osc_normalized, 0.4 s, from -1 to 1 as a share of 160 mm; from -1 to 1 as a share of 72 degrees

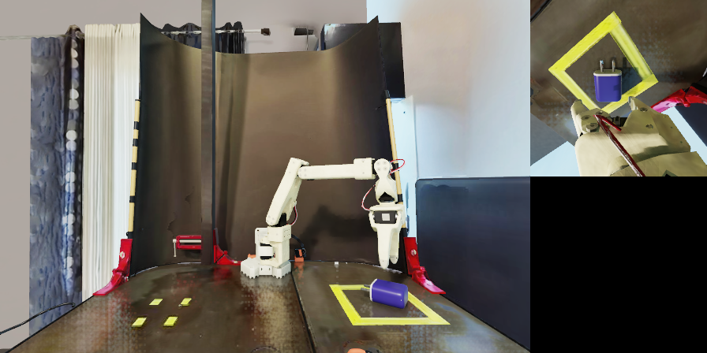R 126 212 68, 3 6 -100, -79 61 1, 58. Camera 566 3 196, -100 0 3, 0 100 -1

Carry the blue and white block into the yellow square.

done
